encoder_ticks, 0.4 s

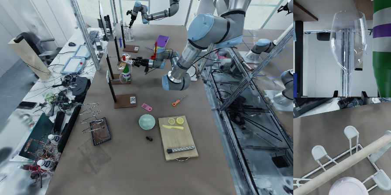R joints 80 -76 66 -43 124 42, 686 -762 146, 38 -1 -92, -18 -98 -6, 70. L joints -17 -141 -81 26 24 331, 570 61 193, 98 -17 0, 17 98 0, 39. Camera 403 1107 996, 1 -59 -80, -100 -4 2
2959,1181,2796,1556,3454,2525,70,1853,446,1121,2340,2320,5816,39

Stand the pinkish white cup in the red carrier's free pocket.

2956,1185,2786,1565,3451,2529,21,1853,446,1121,2340,2320,5816,40
